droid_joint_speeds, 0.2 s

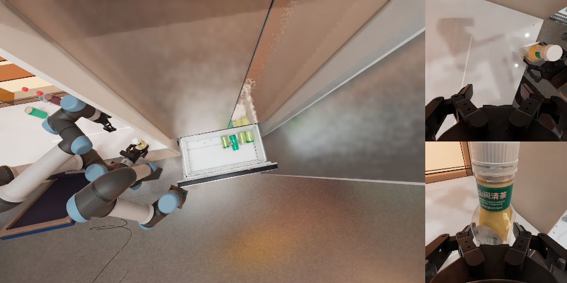R joints -121 -62 143 -215 -139 38, 272 108 381, 88 1 -47, 1 -100 1, 66. L joints -205 -117 117 -90 -90 18, 326 250 571, -1 1 -100, -67 -74 0, 85. Camera 273 -430 1492, 18 6 -98, 35 -94 1

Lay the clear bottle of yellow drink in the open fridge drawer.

[-0.11, -0.85, 0.43, 1.01, -0.06, 0.66, 0.69, 0.00, 0.00, 0.00, 0.00, 0.00, 0.00, 0.00]
